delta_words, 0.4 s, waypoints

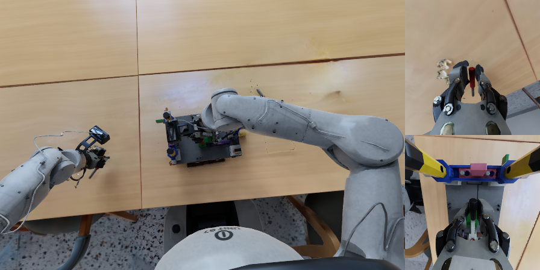R -48 750 159, -47 88 -9, -16 2 99, 17. L -402 859 88, 16 97 20, 82 -2 -57, 14. Camera 909, 0 98 21, 100 0 0

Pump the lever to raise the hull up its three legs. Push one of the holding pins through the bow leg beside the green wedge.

R left 1 up 18 away 1 tipaway 0 open 17 L right 21 down 9 away 44 tipnear 1 ccw 4 close 14
